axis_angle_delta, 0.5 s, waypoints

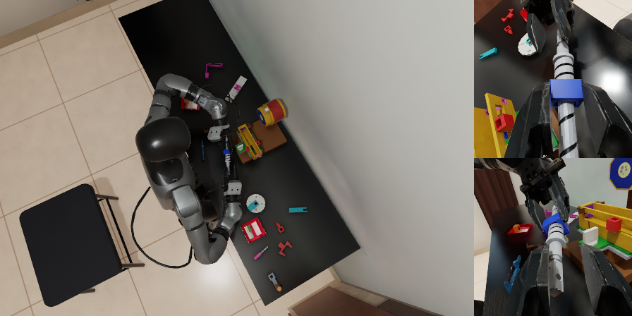R 188 -54 126, 38 93 3, 92 -37 -16, 27. L 204 12 131, -19 -82 -53, -82 43 -38, 26. Camera 87 -322 1257, 12 25 -96, 90 -44 0

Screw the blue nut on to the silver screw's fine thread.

right position: -0.1 -0.3 -0.4; rotation: -0.39 -0.92 -0.02 66.9; gripper: 2.8
left position: 1.0 0.6 0.1; rotation: -0.04 -0.18 0.98 2.8; gripper: 0.0
